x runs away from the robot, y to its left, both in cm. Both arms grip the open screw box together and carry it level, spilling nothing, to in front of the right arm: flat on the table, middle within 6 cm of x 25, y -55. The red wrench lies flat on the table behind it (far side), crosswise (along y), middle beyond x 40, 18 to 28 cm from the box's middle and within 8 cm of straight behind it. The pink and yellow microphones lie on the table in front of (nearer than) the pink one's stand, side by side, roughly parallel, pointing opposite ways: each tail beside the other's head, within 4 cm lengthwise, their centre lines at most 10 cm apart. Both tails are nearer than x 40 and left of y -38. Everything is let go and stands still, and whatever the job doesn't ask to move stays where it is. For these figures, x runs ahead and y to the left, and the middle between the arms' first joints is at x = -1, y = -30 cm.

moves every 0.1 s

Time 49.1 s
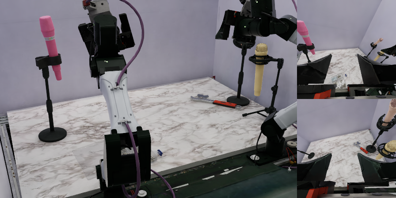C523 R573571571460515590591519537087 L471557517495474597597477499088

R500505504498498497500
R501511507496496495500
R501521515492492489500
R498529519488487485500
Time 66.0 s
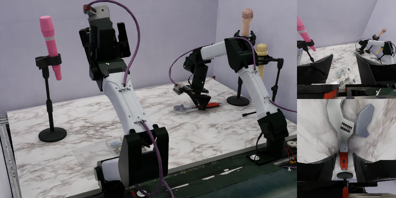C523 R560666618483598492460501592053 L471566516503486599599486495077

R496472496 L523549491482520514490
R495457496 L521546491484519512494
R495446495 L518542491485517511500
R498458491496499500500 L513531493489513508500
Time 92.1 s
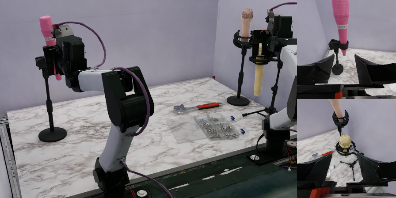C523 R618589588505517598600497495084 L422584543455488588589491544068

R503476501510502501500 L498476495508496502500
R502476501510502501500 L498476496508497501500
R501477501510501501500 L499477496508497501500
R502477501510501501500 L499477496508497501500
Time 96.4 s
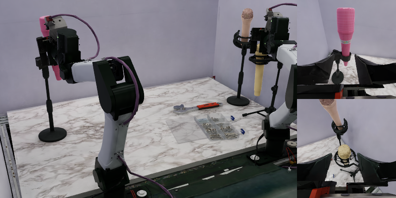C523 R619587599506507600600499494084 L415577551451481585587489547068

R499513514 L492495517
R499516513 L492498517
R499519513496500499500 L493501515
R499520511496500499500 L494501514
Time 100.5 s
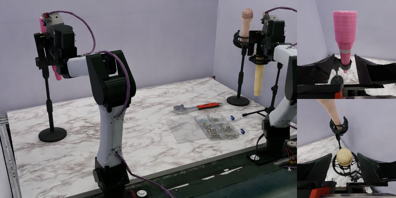C523 R619592606507509599600498493084 L411575558452481586588489547068

R500501499500500500460 L500500500499499501460
R500501499500500500460 L500500500499499501460
R499501500500499501460 L498502499499499500466
R498501500500499501460 L497501498500499499467
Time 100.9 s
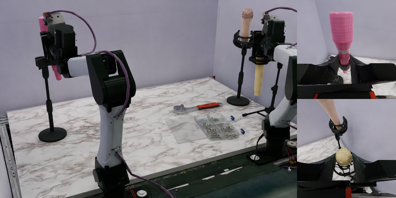C523 R619592606508509599600498492050 L411575559452481586588490547034

R498501500500499501460 L497501498500499499467
R498495500 L497496498
R498489500 L497492498
R498475500 L496482497
R498461499 L496472496
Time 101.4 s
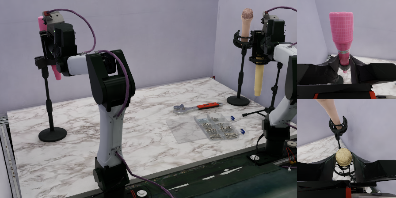C523 R620592606508511599600498492050 L411575559452483586588490547034

R498439498 L497460494
R498425497503499501490 L498449493503500501490
R498415496504499501490 L499442491504501502490
R498416495 L498442491504501502490
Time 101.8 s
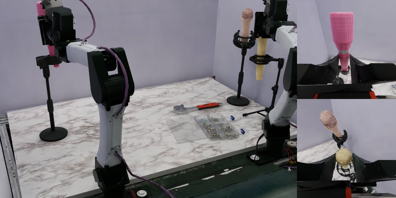C523 R620574607508510599600498492050 L411562559452481586588490547034

R498422494 L495457492
R498426494 L492476496496500496490
R498430493 L491488499493501494490
R498434492 L492490500492501494490
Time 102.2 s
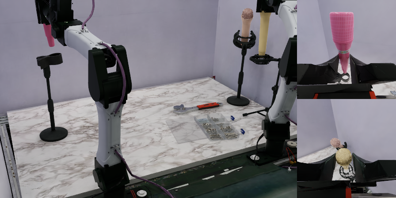C523 R619546609508507599600498492050 L410542557452474584588491547034

R498459491 L494499499493501494490
R498482490497499501490 L496507498493501494490
R499502490496499501490 L497516498494501495490
R498502491497499501490 L496518499494501495490
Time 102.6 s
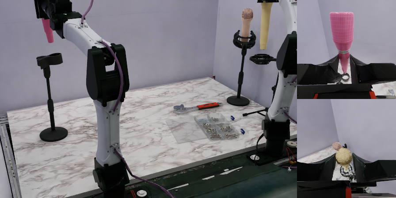C523 R619541608508511599600498492050 L409539557451477584587491548034

R498494493 L497514499496501496490
R498490493 L496513499496501496490
R499488494504499501490 L497511499497501497490
R499486494504499501490 L497511498497501497490
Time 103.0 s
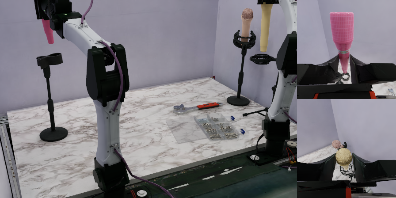C523 R619543608508513599600497492050 L409540557451478584587491548034

R498486494504499501490 L497510498497501497490
R498486494504499501490 L497510498497501497490
R498485494505499501490 L497510498497501497490
R499485494505499501490 L497510498497501497490
R498485494505499501490 L497509498497501497490
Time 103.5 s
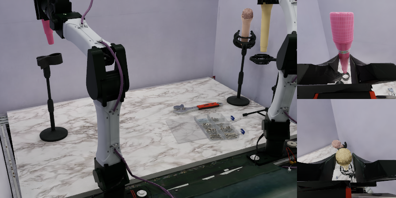C523 R619543608508513599600497492050 L409541557451479585587491548034

R498485494505499501490 L497508499498501497490
R498485494505499501490 L499506500
R499485494505499501490 L500504500
R498485494505499501490 L500504500
R499485495505499500490 L500504500
R499485494505499500490 L500504500
R499485494505499500490 L500504500
R499485494505499501490 L500504500
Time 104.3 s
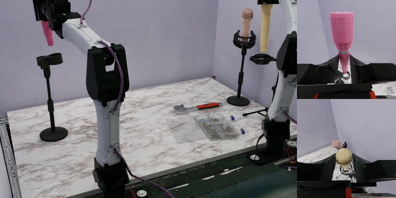C523 R619543608508513599600497492050 L408541557451480585587490548034

R499485494505499501490 L500504500
R499485494505499501490 L499504500
R499485494505499500490 L499504500
R499485494505499500490 L499504500
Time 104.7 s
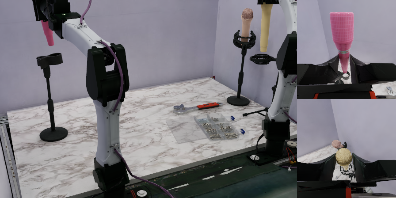C523 R619543608508513599600497492050 L408542557452480585588490547034

R499485494505499500490 L500504500
R499485495505499501490 L500504500
R491485484505495497490 L509504500494502499490
R483485474504491493490 L518505499489504499490
R474486462504486488490 L529507498484506498490
R469489454503483486490 L538505496482508500490
